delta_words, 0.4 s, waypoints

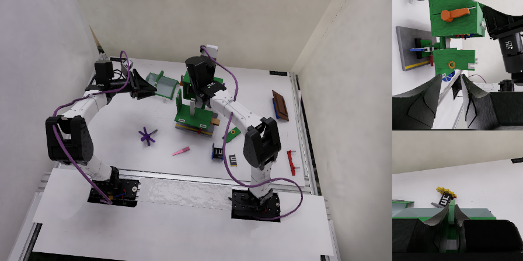R 66 663 640, 27 27 92, 96 0 -28, 8. L -172 695 559, 88 28 39, 35 -93 -12, 33. Camera 922, 2 88 47, 100 -2 0

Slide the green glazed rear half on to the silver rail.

R left 8 down 2 near 15 ccw 1 close 8 L right 0 tipaway 0 open 1
